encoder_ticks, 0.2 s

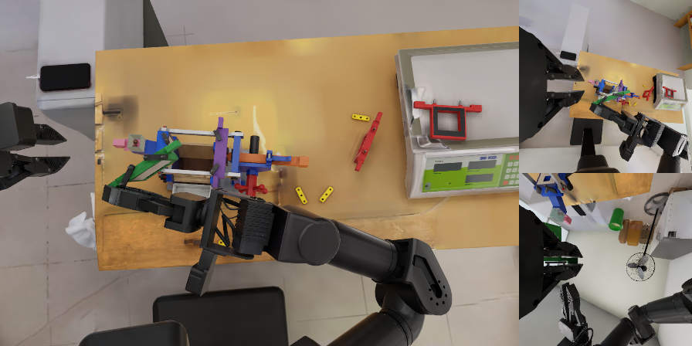R joints -47 -55 35 -140 21 -10 32, 351 59 345, 32 94 -11, -21 18 96, 15. L joints -151 41 -97 -102 55 73 -78, 405 117 441, 22 -31 -92, -97 -14 -18, 23. Camera 206 -187 1113, 21 -1 -98, -6 -100 0
1516,1418,2445,458,2285,1929,2412,15,327,2510,946,884,2677,2874,1160,23

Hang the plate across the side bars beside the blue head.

1439,1515,2505,471,2347,1981,2484,0,312,2509,930,887,2687,2866,1166,22
